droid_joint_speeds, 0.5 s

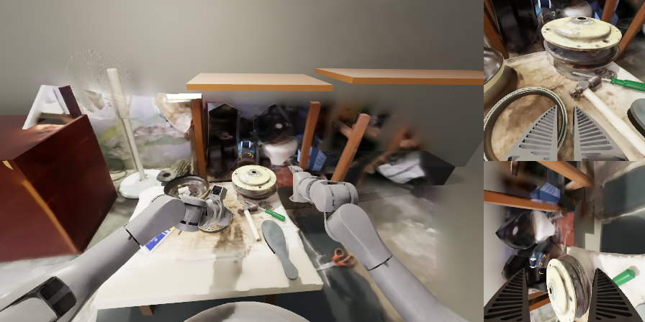R joints -39 -26 -22 -113 109 26 -54, 692 -190 186, 86 5 -51, -50 -4 -86, 119. L joints 25 34 38 -103 -64 50 32, 643 69 58, 68 -26 -69, -34 -94 2, 26. Base. Camera 37 26 665, 87 -1 -50, 0 -100 1

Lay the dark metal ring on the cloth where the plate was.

[0.00, 0.00, 0.00, 0.00, 0.00, 0.00, 0.00, 0.00, 0.43, 0.29, -0.38, -0.80, -0.16, 0.01, 0.24, 0.15, 0.000, 0.000, 0.000]
